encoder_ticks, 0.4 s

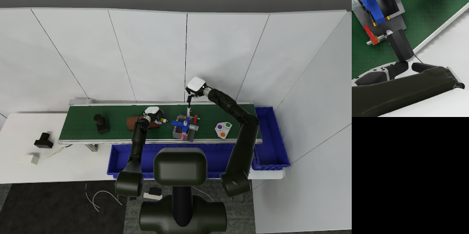R joints -69 -37 67 26 -23 -9 7, 599 -69 259, 17 23 -96, 59 76 29, 5, tips -4 132 167, -7 157 171, -15 118 112, -34 121 109, -54 124 107. L joints -27 11 -3 11 58 1 -44, 504 126 93, -12 -47 -87, 97 -25 0, 24, tips 6 132 166, 8 176 171, 20 125 109, 38 127 108, 58 129 106. Camera -161 9 1270, 51 2 -86, -1 -100 -2
1260,1626,2808,2347,1781,1943,2122,5,-4,132,167,-7,157,171,-15,118,112,-34,121,109,-54,124,107,1744,2176,2019,2168,2708,2063,1547,24,6,132,166,8,176,171,20,125,109,38,127,108,58,129,106

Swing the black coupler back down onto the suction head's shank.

1297,1562,2827,2073,1778,2125,2173,3,-4,132,167,-7,157,171,-15,118,112,-34,121,109,-54,124,107,1744,2176,2019,2168,2708,2063,1547,0,6,131,166,8,176,171,20,125,109,38,127,108,58,129,106
